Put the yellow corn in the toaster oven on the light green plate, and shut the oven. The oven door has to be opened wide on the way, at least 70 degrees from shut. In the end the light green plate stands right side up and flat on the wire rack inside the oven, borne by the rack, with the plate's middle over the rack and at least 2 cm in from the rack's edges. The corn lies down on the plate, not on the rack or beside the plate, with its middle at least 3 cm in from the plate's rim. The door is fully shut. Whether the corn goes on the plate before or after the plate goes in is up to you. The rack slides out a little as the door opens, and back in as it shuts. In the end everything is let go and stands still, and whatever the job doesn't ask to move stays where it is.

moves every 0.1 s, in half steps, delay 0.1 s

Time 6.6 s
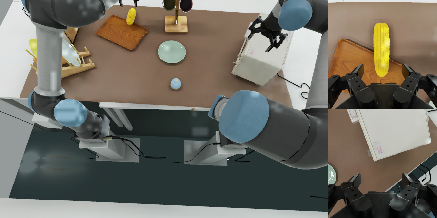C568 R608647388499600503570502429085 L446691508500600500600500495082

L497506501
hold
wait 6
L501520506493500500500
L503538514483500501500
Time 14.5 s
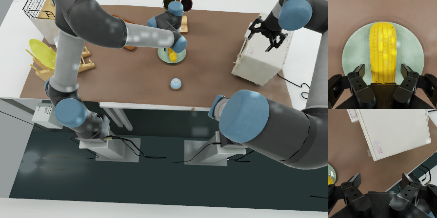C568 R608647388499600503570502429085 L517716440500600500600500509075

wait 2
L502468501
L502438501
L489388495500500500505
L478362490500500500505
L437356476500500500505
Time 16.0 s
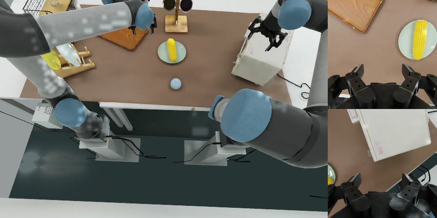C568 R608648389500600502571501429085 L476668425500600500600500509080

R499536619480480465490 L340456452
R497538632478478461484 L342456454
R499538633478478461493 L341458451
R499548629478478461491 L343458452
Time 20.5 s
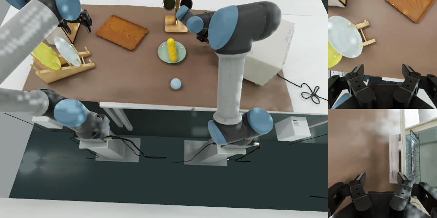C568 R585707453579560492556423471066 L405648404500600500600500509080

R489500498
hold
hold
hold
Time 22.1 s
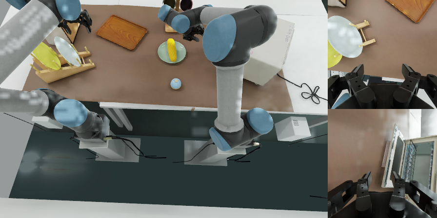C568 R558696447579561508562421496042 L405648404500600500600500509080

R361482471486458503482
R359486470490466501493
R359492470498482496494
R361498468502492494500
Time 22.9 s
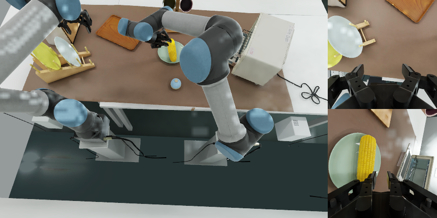C568 R507695435578558524556419518024 L405648404500600500600500509080

R404558478
R438580488
R476578496
R486560500
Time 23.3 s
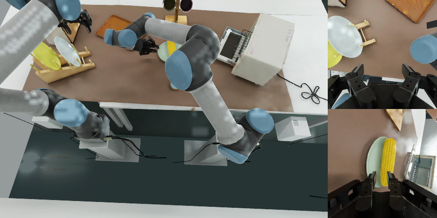C568 R491706431579556524554417517024 L405648404500600500600500509080

R497530501
R499514502
hold
hold
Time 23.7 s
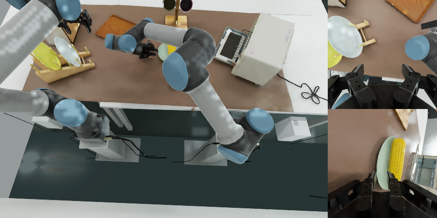C568 R490712431579556524554417517024 L405648404500600500600500509080

hold
R501506503
R504512505
R508518505
R510518507
R513514506
R516512508
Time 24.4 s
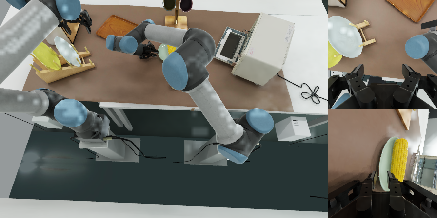C568 R491715432579556524554417516024 L405648404500600500600500509080

R520508506
R521502509
R521496509
R521494511
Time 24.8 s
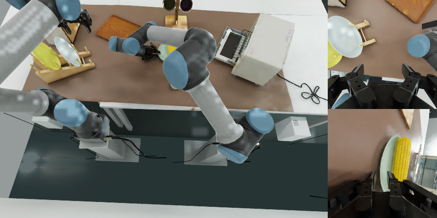C568 R495717432579556524554417517024 L405648404500600500600500509080

R521492511
R521492511
R513490509
R508490505
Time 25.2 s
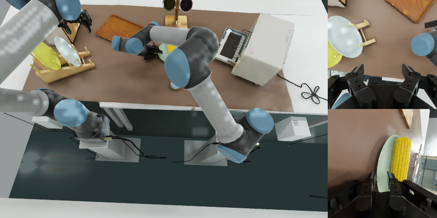C568 R498718434579556524554417517024 L405648404500600500600500509080

R504490505501500498476
R502490504501500498476
R501490506500500500478
R501494503502500501493
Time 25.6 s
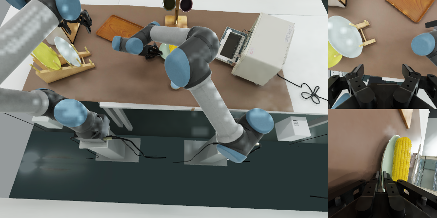C568 R499717434580556524553417517006 L405648404500600500600500509080

R501494503502500501495
R500496500500500500495
R500496500500500500495
hold
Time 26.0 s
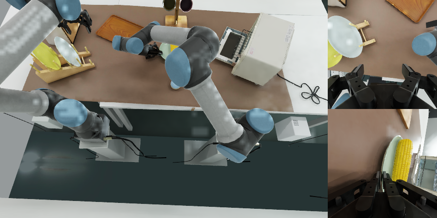C568 R499717434579556524553417517005 L405648404500600500600500509080

hold
hold
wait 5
R500484500499500497495
R500470500502500494495
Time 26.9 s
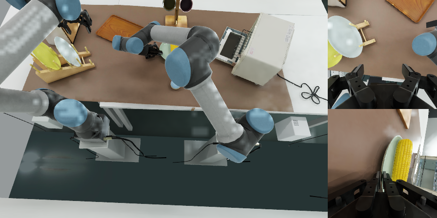C568 R499717434579556524553417517005 L405648404500600500600500509080

R508454503503500492495
R513448502503500492495
R528436504
R540426505
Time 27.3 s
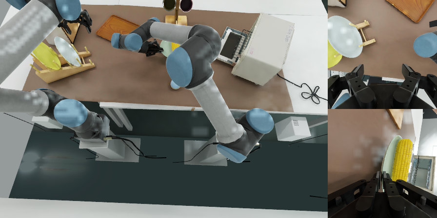C568 R501709434582552525550415516005 L405648404500600500600500509080

R567434508
R583448509
R598472511
R600486511
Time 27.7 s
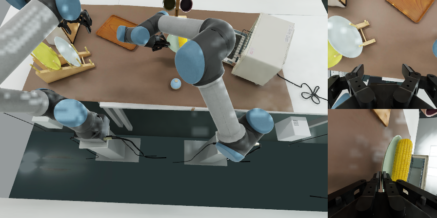C568 R512698435582552525549414516005 L405648404500600500600500509080

R605496511
R605496511
R605496511
R605496511
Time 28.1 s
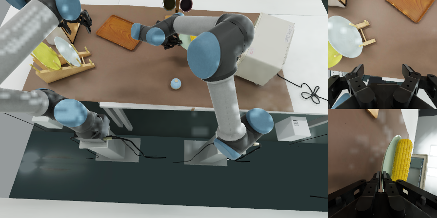C568 R531696437582552525549414516005 L405648404500600500600500509080

R605496511
R605496511
R600496511
R596498510
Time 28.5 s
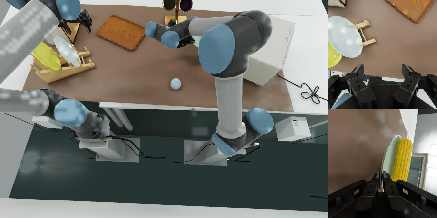C568 R549696439582552525549414515005 L405648404500600500600500509080

R581498508
R570498506
R552498505
R543500504
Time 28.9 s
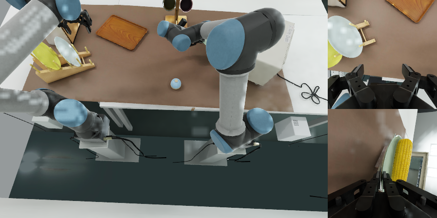C568 R563695441582552525549414515005 L405648404500600500600500509080

R522500503
R512500500
hold
hold
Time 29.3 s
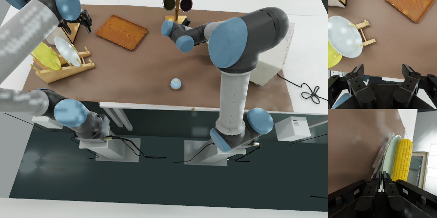C568 R567695441582552525549414516005 L405648404500600500600500509080

hold
R516502501500504500495
R532500502498506499495
R561500502497514498495
R575500502497518498495
R592502503498522496495
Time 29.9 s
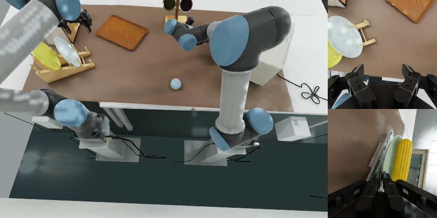C568 R574695442584551520549414514005 L405648404500600500600500509080

R593502504498522496495
R597502501496522495495
R595502500495522497495
R594504495497522498495
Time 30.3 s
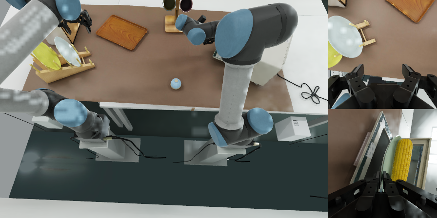C568 R591695442587549507549413509005 L405648404500600500600500509080

R594504492498524499495
R590506487498524499495
R586504485500522500495
R572506485499518502495
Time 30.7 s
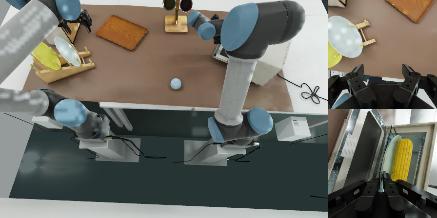C568 R608695440587548494549413503005 L405648404500600500600500509080

R560506485501514503495
R541508489499508504495
R531508489501504506495
R514506493
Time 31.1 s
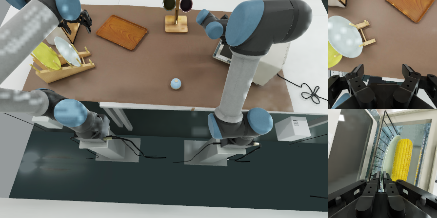C568 R618696438586550488550413499005 L405648404500600500600500509080

R506504494
R498502499500500500514
R500502500500500500507
R500502500500500500507
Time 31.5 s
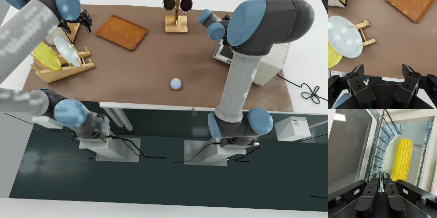C568 R619697437585551487551414499011 L405648404500600500600500509080

hold
hold
hold
hold
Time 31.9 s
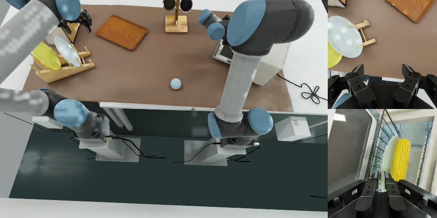C568 R620697437585551487551414498012 L405648404500600500600500509080

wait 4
R498500499500500500506
R500500500500500500506
R500500500500500500505
hold
hold
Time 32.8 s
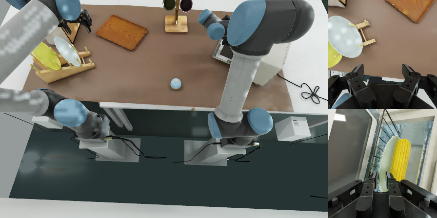C568 R619697437585551487551414498018 L405648404500600500600500509080

hold
R484500502
R470500506
R438500507502502501500
R418502508504502501500
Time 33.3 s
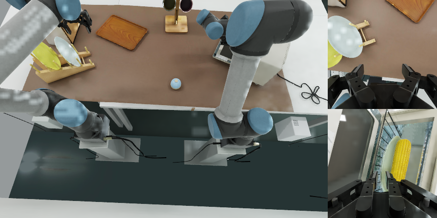C568 R616697438585551487551414498018 L405648404500600500600500509080

R396502501513508502516
R391504495521512502516
R385504489527516503527
R385506489527516503515
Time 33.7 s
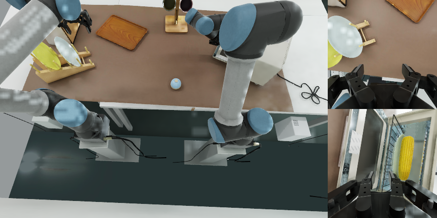C568 R598697437584553487552415488033 L405648404500600500600500509080

R406536494519514503515
R428564496513510502500
R471576497
R496566499
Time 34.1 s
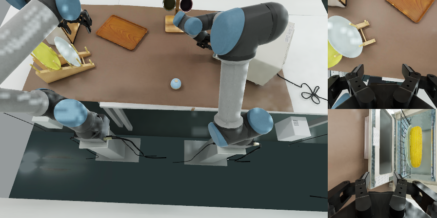C568 R583703436582555487551418475050 L405648404500600500600500509080

R527540499
R541522496
R548506493
R547502495
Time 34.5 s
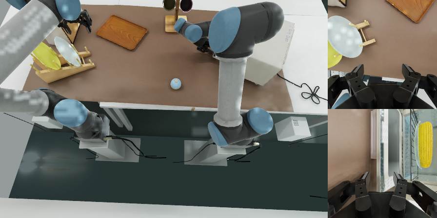C568 R587712435582556487551418474050 L405648404500600500600500509080

R530498498
R514496500
R501494503
R501494503
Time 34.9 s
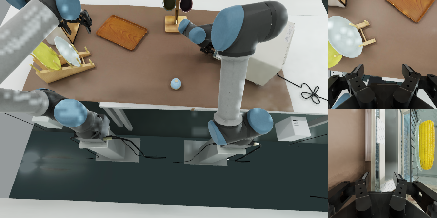C568 R591713434582555487551418474050 L405648404500600500600500509080

R501494503
R501494503
R500496500
hold
hold
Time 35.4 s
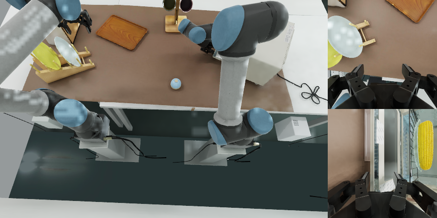C568 R591712434582555487551418474050 L405648404500600500600500509080

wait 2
R499486502
R499474502
R499450502
R500438500
R506426499
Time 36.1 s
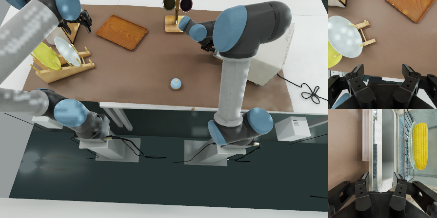C568 R591707434582555487551418474050 L405648404500600500600500509080

R509426497
R517426492
R524428489
R532430485
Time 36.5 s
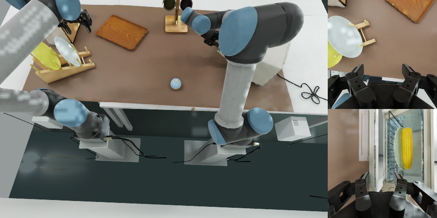C568 R593693433582556487551418474050 L405648404500600500600500509080

R538434482
R543440478
R547446476
R552454472
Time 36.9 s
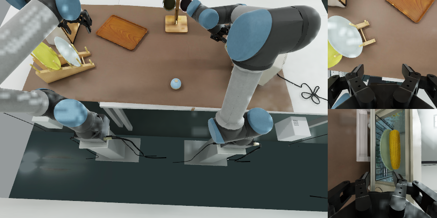C568 R600682430582556487551418474050 L405648404500600500600500509080

R557458471
R556468472
R554474473
R541484477
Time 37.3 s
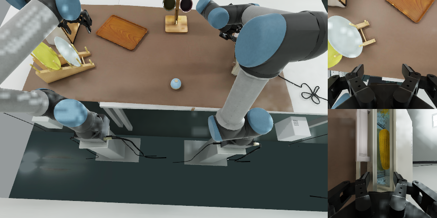C568 R610674426582556487551418474050 L405648404500600500600500509080

R535488480
R518496490
R509500494
hold
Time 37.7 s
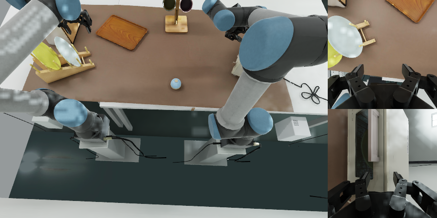C568 R615672423582556487551418474050 L405648404500600500600500509080

hold
R481488511
R459474523
R435458534
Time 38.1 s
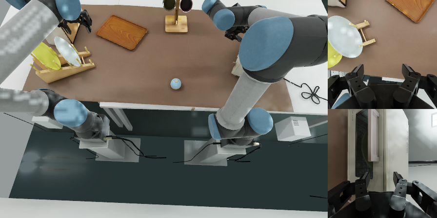C568 R613671424582555487551418474050 L405648404500600500600500509080

R428458537
R436464532
R449476526
R472492513
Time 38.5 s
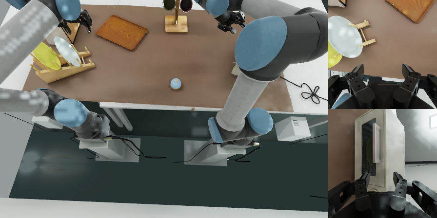C568 R602663429582555487551418473050 L405648404500600500600500509080

R487500506
R498506499
R498506499
R497506501
R497506501
R500504500
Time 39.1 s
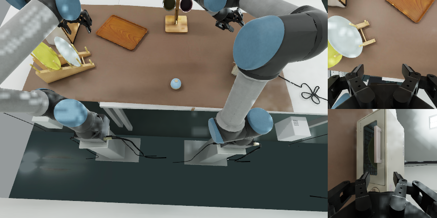C568 R600662431582555487551418474050 L405648404500600500600500509080

hold
hold
hold
hold
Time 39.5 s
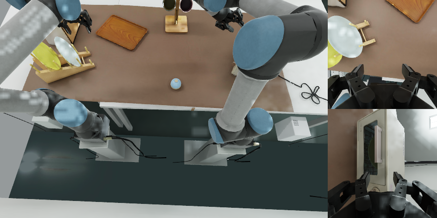C568 R600662431582556487551418474050 L405648404500600500600500509080

hold
hold
hold
hold
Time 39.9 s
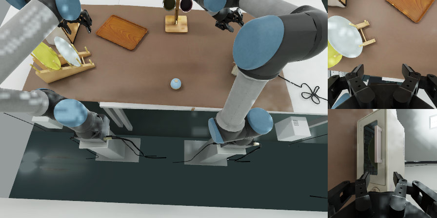C568 R600662431582556487551418474050 L405648404500600500600500509080

hold
hold
hold
hold
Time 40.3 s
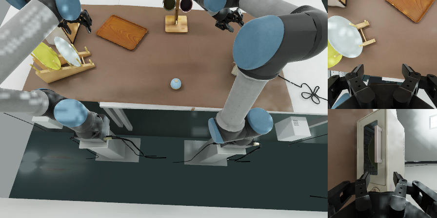C568 R600662431582556487551418474050 L405648404500600500600500509080

done
